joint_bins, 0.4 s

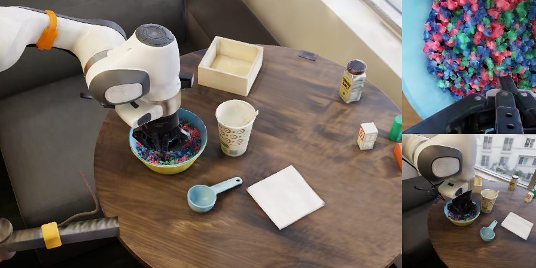R joints 8 1 -10 -123 0 125 113, 542 -19 45, 0 0 -100, 90 -45 0, 0. Camera 333 -843 1066, 23 63 -75, 94 -34 0

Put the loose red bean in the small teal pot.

128 129 128 128 128 129 128 0
